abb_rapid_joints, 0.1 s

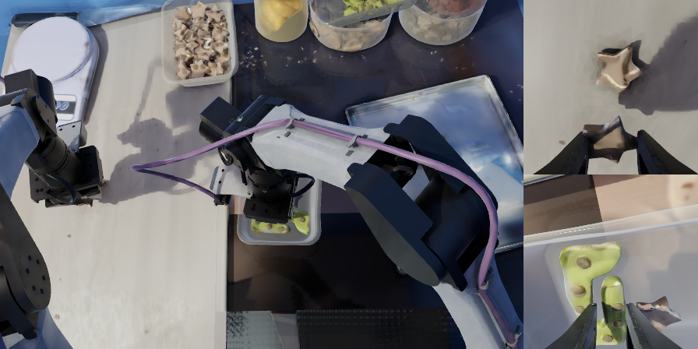R joints 40 127 91 -58 -1 -31, 304 3 31, -6 -3 -100, 94 -34 -5, 19. L joints 8 118 83 -57 0 2, 369 301 61, -2 -1 -100, 10 -99 0, 31. Camera -1 8 860, 41 1 -91, -14 -99 -8
T_ROB_R: MoveAbsJ [39.6,126.8,90.6,-57.6,-0.6,-30.8], vmax, fine, tool0;
T_ROB_R: g_MoveTo 18.7;
T_ROB_L: MoveAbsJ [8.0,117.7,83.0,-56.7,0.1,2.1], vmax, fine, tool0;
T_ROB_L: g_MoveTo 30.6;

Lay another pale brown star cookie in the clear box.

T_ROB_R: MoveAbsJ [35.9,120.9,96.8,-68.2,-0.8,-30.0], vmax, fine, tool0;
T_ROB_R: g_MoveTo 19.4;
T_ROB_L: MoveAbsJ [4.1,113.7,88.3,-65.4,0.1,-0.4], vmax, fine, tool0;
T_ROB_L: g_MoveTo 28.6;
